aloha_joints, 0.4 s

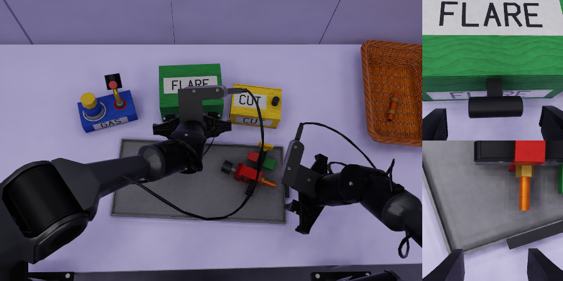R joints 12 76 -26 23 33 -78, 197 -213 77, 13 29 -95, 94 -35 3, 45. L joints -52 118 -73 62 37 -105, 375 7 94, 65 3 -76, 5 -100 1, 65. Camera -4 -6 855, 39 -4 -92, -1 -100 4
[-0.914, 2.066, -1.277, 1.089, 0.649, -1.830, 0.65, 0.207, 1.319, -0.450, 0.404, 0.581, -1.369, 0.45]

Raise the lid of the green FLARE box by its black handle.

[-0.895, 2.125, -1.310, 1.134, 0.635, -1.858, 0.66, 0.201, 1.320, -0.445, 0.416, 0.591, -1.373, 0.46]
